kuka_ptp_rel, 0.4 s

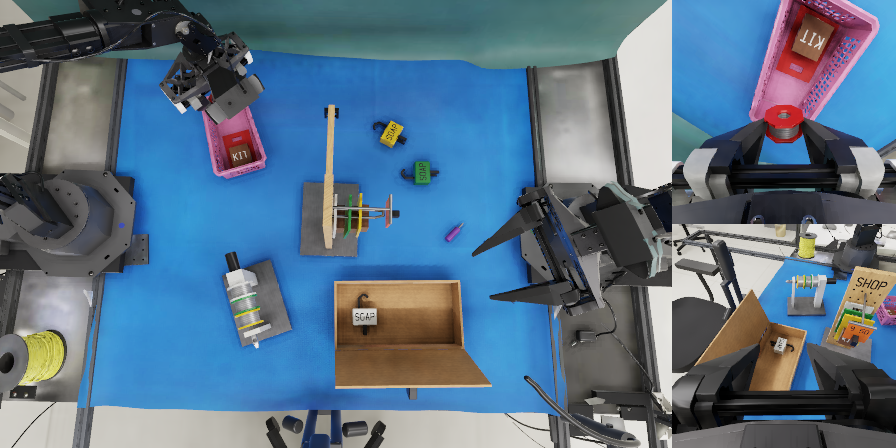R joints 22 -59 62 2 18 -2, -93 -218 265, -33 86 -39, 93 36 0, 52. L joints 41 4 23 -2 59 90, 226 199 101, -2 0 -100, -67 75 1, 37. Camera -132 -15 771, 19 0 -98, 2 -100 1

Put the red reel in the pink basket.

R: PTP_REL {A1 0.17, A2 0.05, A3 0.07, A4 -0.92, A5 -0.24, A6 0.82}
R: GRIP(51.8)
L: PTP_REL {A1 0.96, A2 -3.47, A3 5.48, A4 -1.13, A5 -6.94, A6 1.04}
L: GRIP(26.5)
